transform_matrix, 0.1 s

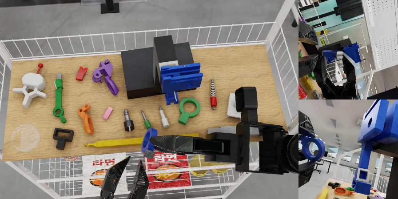R 450 18 138, 11 98 14, 26 11 -96, 50. L 416 57 112, 91 -39 12, -34 -88 -32, 20. Camera 239 38 774, 43 -3 -90, -8 -100 0
right matrix: 0.959 0.261 0.110 0.450 -0.142 0.107 0.984 0.018 0.245 -0.959 0.139 0.138; gripper: 0.050
left matrix: -0.234 -0.338 0.912 0.416 -0.255 -0.884 -0.393 0.057 0.938 -0.324 0.121 0.112; gripper: 0.020

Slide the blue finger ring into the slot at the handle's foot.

right matrix: 0.956 0.257 0.145 0.456 -0.181 0.123 0.976 0.024 0.233 -0.959 0.164 0.138; gripper: 0.006
